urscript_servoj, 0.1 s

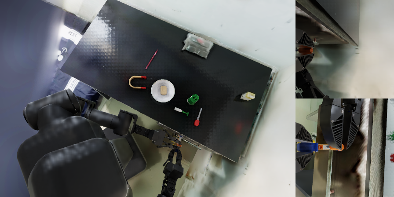R joints 35 -36 6 -136 -15 36 12, 316 -157 -110, 62 48 -62, 61 -79 0, 18. L joints 10 19 -43 -112 1 9 -4, 339 -124 -55, 63 -76 -18, -77 -64 -1, 10. Camera 228 19 808, 11 19 -98, 87 -49 0
servoj([0.6096, -0.6310, 0.1081, -2.3771, -0.2689, 0.6367, 0.2151]) # right
rq_move(207) # right
servoj([0.1729, 0.3350, -0.7518, -1.9538, 0.0249, 0.1626, -0.0728]) # left
rq_move(228) # left

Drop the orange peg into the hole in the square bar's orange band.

rq_move(255) # right
servoj([0.1717, 0.3333, -0.7526, -1.9360, 0.0269, 0.1448, -0.0735]) # left
rq_move(255) # left
